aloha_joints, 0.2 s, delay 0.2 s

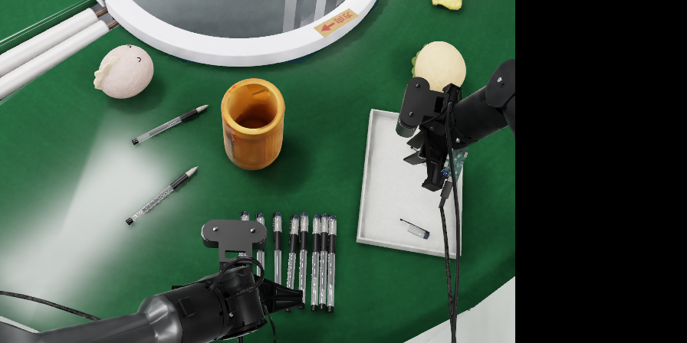R joints -6 118 -90 24 61 -88, 436 -258 78, 15 33 -93, -95 30 -5, 25. L joints -63 106 -66 20 46 -72, 225 5 48, 30 -2 -95, 4 100 -1, 5. Camera 7 -9 850, 45 -1 -89, 0 -100 2
[-1.093, 1.857, -1.143, 0.347, 0.809, -1.254, 0.06, -0.107, 2.064, -1.562, 0.416, 1.071, -1.540, 0.30]

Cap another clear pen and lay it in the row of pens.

[-1.124, 1.868, -1.156, 0.452, 0.835, -1.396, 0.00, -0.154, 2.104, -1.591, 0.364, 1.076, -1.433, 0.31]
